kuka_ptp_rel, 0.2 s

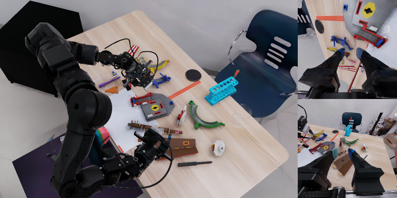R joints -48 29 18 107 23 22 13, 225 -226 204, 92 29 -26, 30 -95 0, 27. L joints -30 -25 52 85 0 -37 57, 339 76 108, 44 -10 -89, -90 -3 -44, 31. Camera -98 -572 1094, 33 47 -82, 83 -56 1

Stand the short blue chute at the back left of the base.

R: GRIP(26.8)
L: PTP_REL {A1 -6.64, A2 0.09, A3 7.43, A4 -6.12, A5 0.31, A6 -3.48, A7 -3.85}
L: GRIP(30.2)
